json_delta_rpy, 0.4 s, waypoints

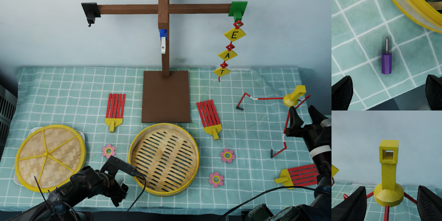R 312 -415 259, 98 7 -16, 8 -100 0, 50. L 115 182 79, 9 -5 -100, -47 -88 1, 74. Camera 0 -10 949, 41 1 -91, 0 -100 -1

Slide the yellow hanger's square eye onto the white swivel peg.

{"right": {"position": {"x": 0.0, "y": 0.2, "z": -0.1}, "grip": 0.50}, "left": {"position": {"x": -3.7, "y": 3.6, "z": -5.0}, "rotation": {"roll": 1.5, "pitch": 1.0, "yaw": 0.0}}}
